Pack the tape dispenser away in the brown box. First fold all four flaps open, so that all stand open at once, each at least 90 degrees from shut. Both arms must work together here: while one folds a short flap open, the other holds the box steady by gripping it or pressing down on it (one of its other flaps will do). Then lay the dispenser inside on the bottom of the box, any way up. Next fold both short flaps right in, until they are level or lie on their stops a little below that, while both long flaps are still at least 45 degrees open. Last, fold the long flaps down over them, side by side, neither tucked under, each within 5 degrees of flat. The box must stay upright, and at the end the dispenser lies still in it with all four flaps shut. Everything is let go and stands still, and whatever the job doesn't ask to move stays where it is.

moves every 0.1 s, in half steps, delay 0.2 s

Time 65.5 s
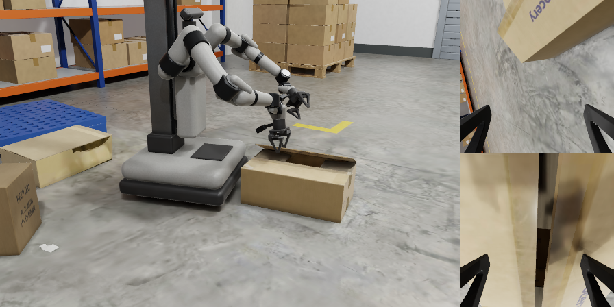C520 R558666699504598483541514590090e498580646 L595634759535560428464580549089e515555811

R505532496
R506520498
R506512498
R505510496
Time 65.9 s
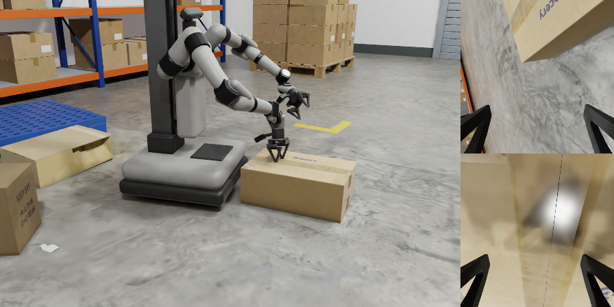C520 R558673698503598480541517590089e499583648 L595634759535560428465580549089e515555811

R505508494
R505508494
R504508493
R503508495
R504508493
R504508493
R505508494
R504484493
R504458493
R505428494
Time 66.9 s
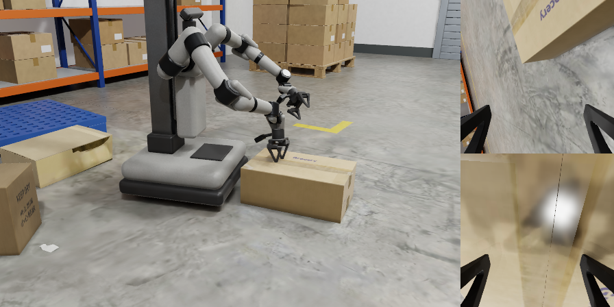C520 R558673698503598480540517590089e498582647 L595634758534560428465580549089e515555811

R511410488
R513416486
R516424485499506498500
R513454488e504460493
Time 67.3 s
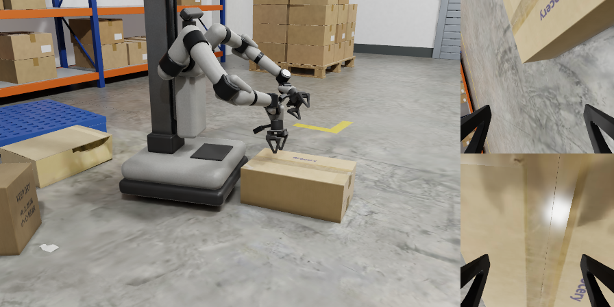C520 R556659699503598481539517591089e498577644 L595634759534560428465580549089e515555811

R511478488e506472498
R510492491
R507496496
R507496496
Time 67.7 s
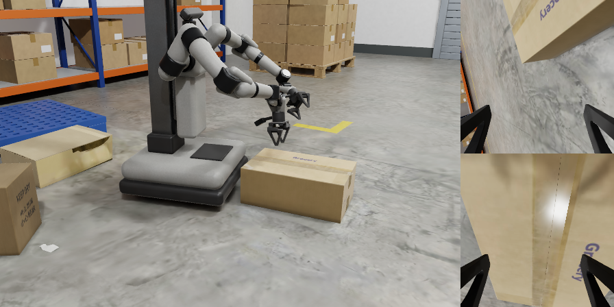C520 R557654698503598480540517590089e498571643 L595634759534560428465580549089e515555811

R507496496
R506496498
R506496498
R504498499
hold
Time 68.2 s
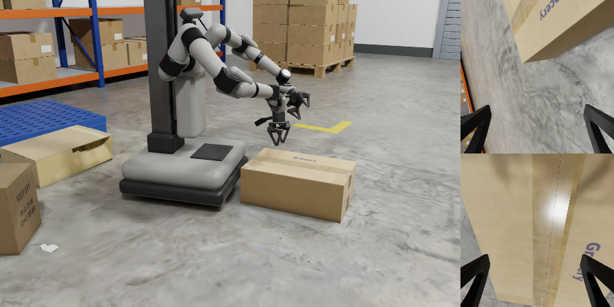C520 R557653698503598480541517590089e498571643 L595634759534560428465580549089e515555811

hold
hold
hold
hold
